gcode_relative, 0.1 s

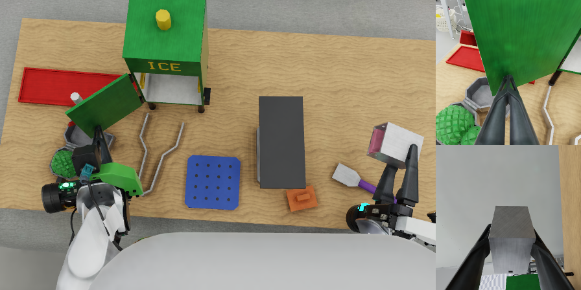R 273 -230 170, 96 -27 2, 8 23 -97, 34. L 315 203 124, 95 20 -26, 20 -98 0, 0. Camera 131 24 811, 24 0 -97, 1 -100 0

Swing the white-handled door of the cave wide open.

T1 G91 G1 X0.0 Y0.0 Z0.0 A0.0 B0.0 C0.0 S0.0
T2 G91 G1 X0.0 Y0.0 Z0.0 A0.0 B0.0 C0.0 S0.4
